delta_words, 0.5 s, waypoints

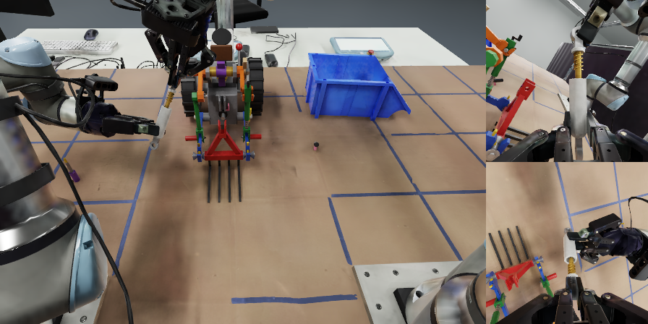R -132 277 513, -33 94 7, -92 -34 19, 8. L -180 375 479, 96 -2 -28, -25 -54 -81, 21. Camera 562, 1 70 71, 100 -1 0

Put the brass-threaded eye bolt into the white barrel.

R left 6 down 11 near 6 close 8 L right 0 close 21
